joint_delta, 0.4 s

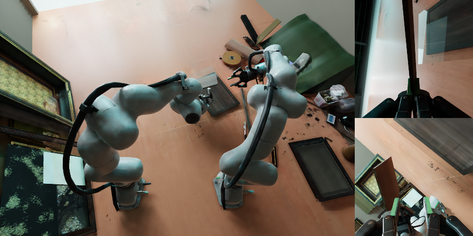R joints -16 33 -10 -90 55 83 -4, 604 -348 226, -6 87 -49, -60 -42 -68, 45. L joints 0 5 -44 -131 107 144 -58, 512 -89 256, 87 -11 -48, -49 -33 -81, 6. Camera -187 40 1168, 48 -2 -88, -1 -100 2

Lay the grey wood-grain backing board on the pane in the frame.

R511506522520578447459501 L500500500500500500500494
